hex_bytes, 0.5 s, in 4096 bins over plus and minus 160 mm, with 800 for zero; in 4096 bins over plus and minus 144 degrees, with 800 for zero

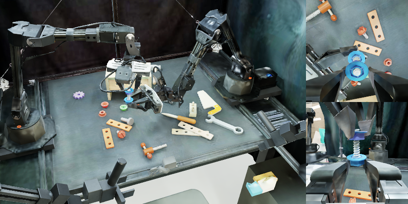R -96 677 876, -87 -21 -46, -47 1 88, 23. L -89 623 883, -8 100 -1, -99 -8 11, 33. Camera 831, 0 61 79, 100 0 0

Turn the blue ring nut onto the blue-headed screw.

8007FC800800800800C258197D1812802800B41FFF
